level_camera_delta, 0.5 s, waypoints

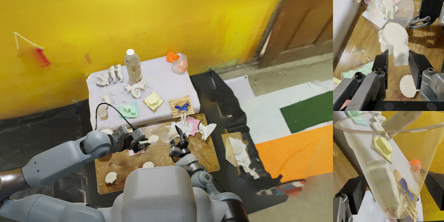R 30 1165 428, -42 15 90, 46 -82 35, 69. L -88 1081 342, 57 77 28, 52 -8 -85, 25. Camera 1285, 0 91 42, 100 0 0

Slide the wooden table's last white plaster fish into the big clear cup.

R500500500500500500459 L524480508499499505475
